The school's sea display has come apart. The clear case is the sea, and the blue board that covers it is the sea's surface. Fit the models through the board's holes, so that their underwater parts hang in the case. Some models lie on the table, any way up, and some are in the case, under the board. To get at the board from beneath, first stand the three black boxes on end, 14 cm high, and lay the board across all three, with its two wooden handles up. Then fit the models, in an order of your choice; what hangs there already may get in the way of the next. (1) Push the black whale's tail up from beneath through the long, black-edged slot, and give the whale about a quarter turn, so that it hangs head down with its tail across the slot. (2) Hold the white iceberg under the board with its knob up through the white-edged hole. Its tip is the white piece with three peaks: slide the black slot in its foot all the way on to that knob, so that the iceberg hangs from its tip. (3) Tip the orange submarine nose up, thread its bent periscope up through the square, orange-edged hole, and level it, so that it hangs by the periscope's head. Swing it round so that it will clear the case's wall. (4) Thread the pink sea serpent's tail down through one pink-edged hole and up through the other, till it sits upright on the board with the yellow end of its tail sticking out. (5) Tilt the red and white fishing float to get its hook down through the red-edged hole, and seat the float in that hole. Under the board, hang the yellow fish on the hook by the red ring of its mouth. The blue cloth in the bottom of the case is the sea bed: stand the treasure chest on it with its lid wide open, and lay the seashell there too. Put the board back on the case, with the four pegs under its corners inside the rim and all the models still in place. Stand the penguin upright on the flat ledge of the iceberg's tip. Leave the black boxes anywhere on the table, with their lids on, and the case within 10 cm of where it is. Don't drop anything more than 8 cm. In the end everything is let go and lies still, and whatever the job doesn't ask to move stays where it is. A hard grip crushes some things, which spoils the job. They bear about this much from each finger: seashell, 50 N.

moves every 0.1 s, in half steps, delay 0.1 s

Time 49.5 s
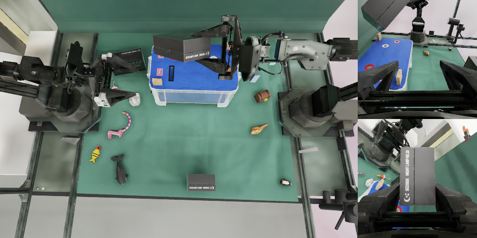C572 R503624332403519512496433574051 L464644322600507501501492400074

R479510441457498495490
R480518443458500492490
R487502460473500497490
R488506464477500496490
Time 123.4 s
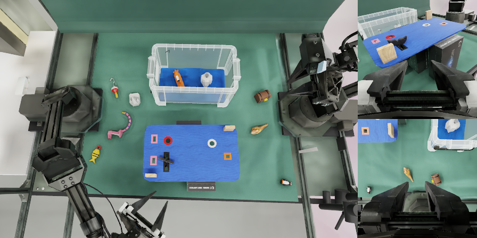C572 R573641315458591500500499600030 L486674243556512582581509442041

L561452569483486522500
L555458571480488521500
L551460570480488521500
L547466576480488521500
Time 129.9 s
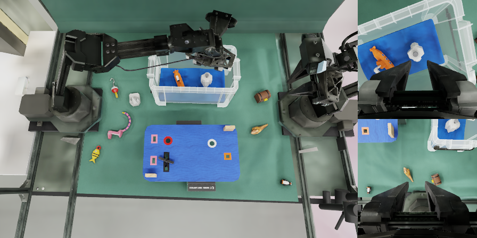C572 R573641315458591500500499600030 L524674354515595527594495466027

L493526503
L493528503
L493526503
L493520503
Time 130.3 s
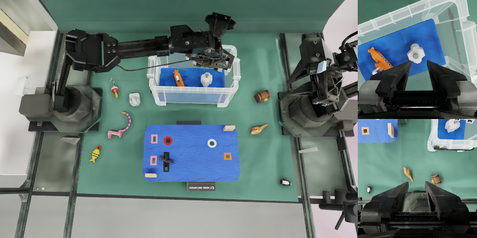C572 R573641315458591500500499600030 L524677355514595526594495466027

L494514500
L493510498
L493510498
L493508498
L493508498
L494506500
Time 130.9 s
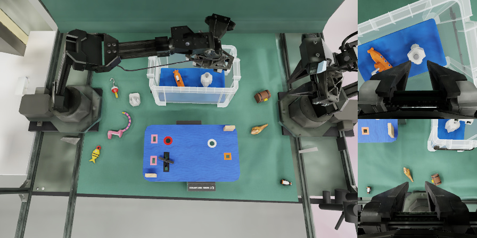C572 R573641315458591500500499600030 L524678355514596526594496467027

L496504500
hold
hold
hold
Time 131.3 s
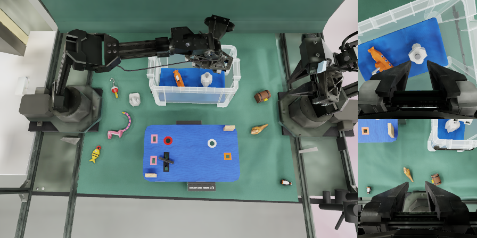C572 R573641315458591500500499600030 L523679355513596526595496468027

hold
L498518501502494499500
L496538500504490500500
L497548499504494500500
L500544496
L504542494
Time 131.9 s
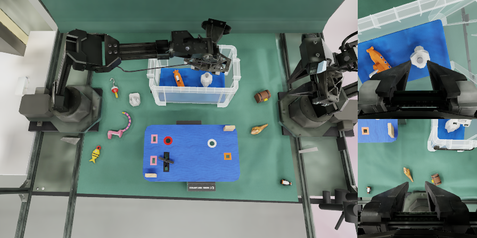C572 R573641315458591500500499600030 L522685356511595528596497472027

L503528492
L503526492
L503522492
L503522492
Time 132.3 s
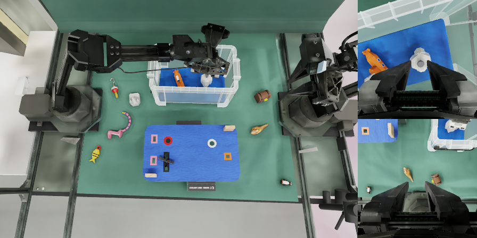C572 R573641315458591500500499600030 L522690356511595528596497472027

L503522492
L503522492
L503522492
L503516492
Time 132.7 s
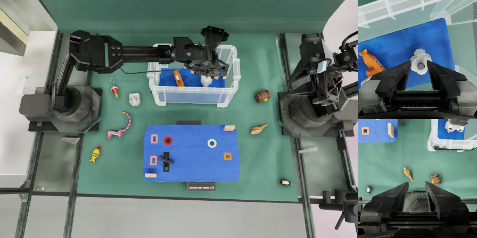C572 R573641315458591500500499600030 L522693356511595528596497472027

L503510492
L502508493
L502504493
L502504493
L503502490
L503502492
L502504493
L502502495
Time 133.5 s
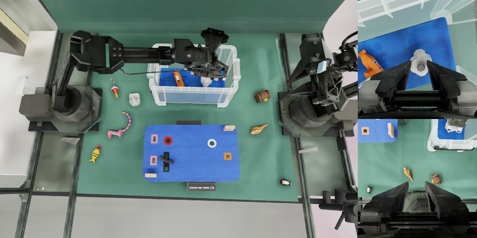C572 R573641315458591500500499600030 L522694355511595529596497472027

hold
hold
hold
hold
L500500500500500500473
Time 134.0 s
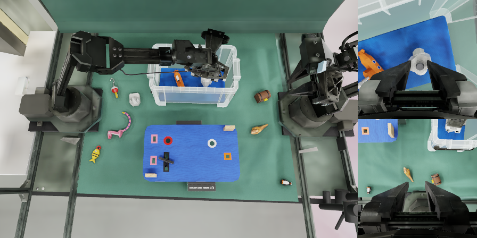C572 R573641315458591500500499600030 L522694355511595529596497471027

L500498500500500500473
L500498500500500500487
L499500498500500500490
L498500501500500500490
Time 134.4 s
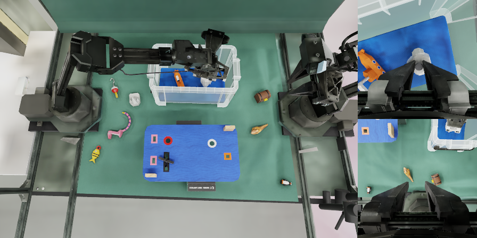C572 R573641315458591500500499600030 L522694355511595529596497471012

L500498500500500500490
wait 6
R500500500500498500531 L500476500
R500500500500500500531 L501454502
R497500499500500500518 L504430500
L507410502
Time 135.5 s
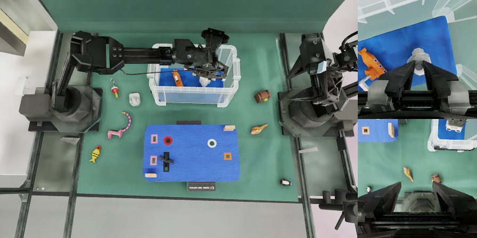C572 R573641315458591500499499600060 L521691355508596528596500472012

R476500509501506508500 L507398502500500494490
R450496519504512516500 L506390500502500493490
R431496533508516521500 L506398500501500491490
R425498538509518524500 L506406498501502491490
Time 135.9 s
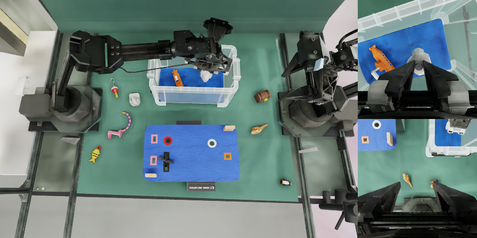C572 R566640317451587504504498600060 L522679355508596528596501473012

R429500538509518524500 L506416498501502491490
R430496540511514524500 L501418491502504489490
R429494543512514525500 L497418482502506489490
R431492544512514525500 L495418476503508486490
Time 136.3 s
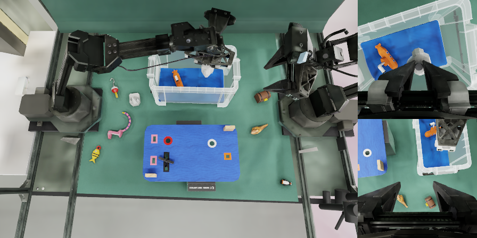C572 R553640324439578514514493599060 L521669354509595529596499471012

R431490544512512525500 L488418464505512481490
R431490544513510527500 L480418454506514476490
R434490545513508527500 L473426448507516478490
R435486542515506527500 L467438442505514481490
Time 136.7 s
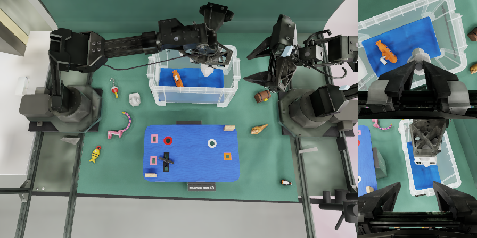C572 R539638332428565524522489597060 L518657345523593530592490462012

R435486542515504527500 L462452440506512483490
R436486540515502527500 L461460438507510484490
R439486536515500527500 L464474435510506492490
R440488534515496527500 L464486430512502498490
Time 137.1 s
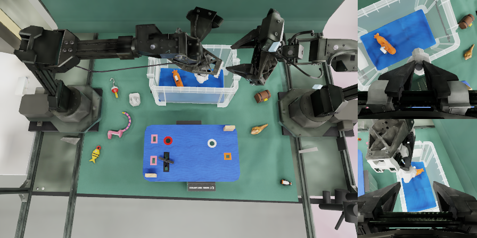C572 R528636338420552529525485596060 L512652336530590532590485458012

R441486531515494527500 L466496429513500501490
R436490529516488530500 L466498429516498502490
R428492526519482533500 L465500432519494504490
R431502516517474532500 L477498457513496501490
